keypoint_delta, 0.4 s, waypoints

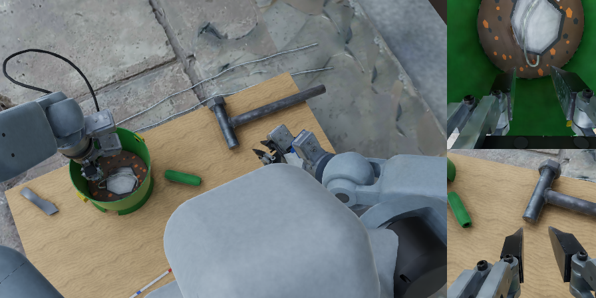R 83 1193 473, -50 71 50, 70 0 72, 26. L -288 1211 420, 4 100 2, 37 0 -93, 34. Camera 1481, 0 93 37, 100 0 0

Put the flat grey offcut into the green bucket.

R500500499504500504497500498 L469450471494500491510500505
